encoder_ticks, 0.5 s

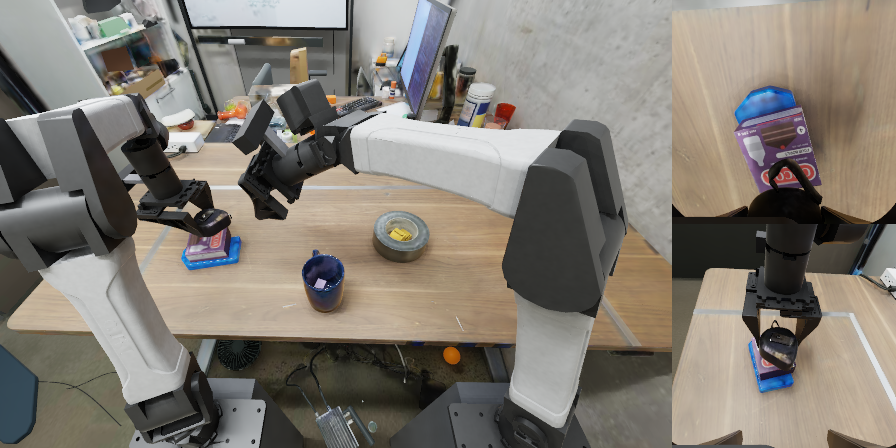R joints 45 113 100 -24 -28 -28, 335 173 190, 16 83 -54, 99 -12 12, 74. L joints 20 114 100 -77 2 -65, 351 328 111, -2 -4 -100, 100 -9 -1, 60. Camera -61 26 545, 69 2 -73, 2 -100 -1
2560,3329,3181,1770,1729,1731,74,2273,3350,3183,1173,2069,1307,60

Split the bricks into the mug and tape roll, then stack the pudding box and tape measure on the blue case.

2561,3332,3175,1767,1737,1732,73,2279,3348,3189,1163,2071,1315,19
